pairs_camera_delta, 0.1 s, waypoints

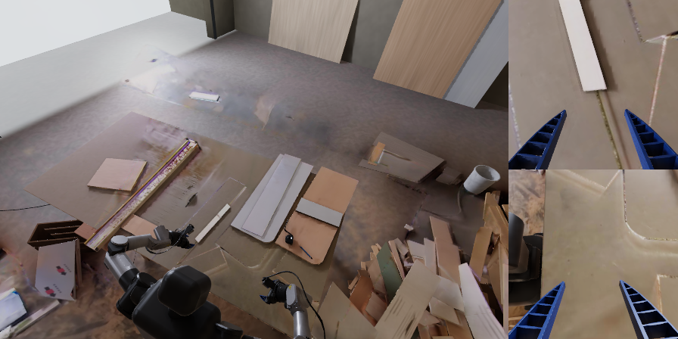R 63 687 1438, -55 27 79, 52 -63 57, 72. L -433 483 1707, 37 33 87, 65 58 -49, 76. Camera 1641, 0 -68 -74

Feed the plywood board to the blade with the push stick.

R: position x=+1 y=+0 z=+0 rotation rx=+0.0 ry=+0.1 rz=+0.1 grip=-1 | L: position x=+20 y=+2 z=+13 rotation rx=+4.3 ry=+1.2 rz=-7.6 grip=+1
